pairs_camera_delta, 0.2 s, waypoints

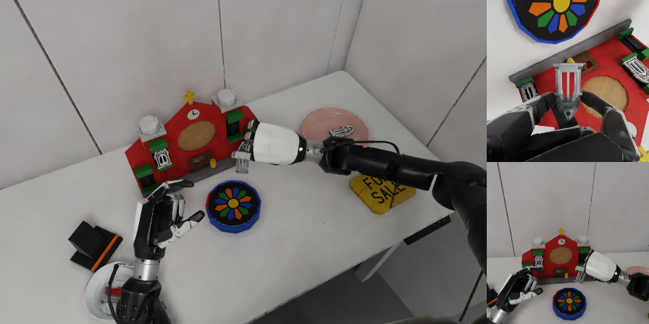R 0 -18 823, -54 3 84, -84 -2 -54, 30, tips -8 124 177, -6 176 177, -9 118 108, -35 125 113, -59 129 105. L -94 71 647, 89 -39 -23, -36 -92 16, 46, tips 9 115 182, 9 184 180, 12 122 112, 39 125 116, 64 129 106. Camera 789, 0 -60 -80

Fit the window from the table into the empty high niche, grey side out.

R: position x=+4 y=-13 z=+12 rotation rx=+9.2 ry=+3.5 rz=-2.7 grip=-15 thumb thumb_x=+0 thumb_y=+0 thumb_z=+0 index index_x=+0 index_y=+0 index_z=+0 | L: position x=+0 y=+0 z=+0 grip=+6 thumb thumb_x=+0 thumb_y=+0 thumb_z=+0
